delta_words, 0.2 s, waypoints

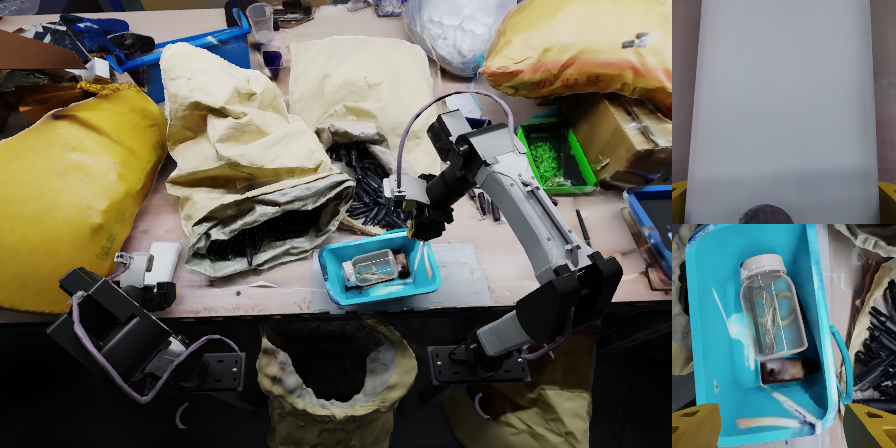R 135 685 403, -44 90 -2, -4 1 100, 53. L -460 910 347, 6 82 56, 100 -4 -4, 73. Camera 926, -2 87 50, 100 2 0

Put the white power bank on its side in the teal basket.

R tipaway 0 close 1 L left 8 up 48 away 5 tipaway 4 cw 4 tipleft 6 close 41
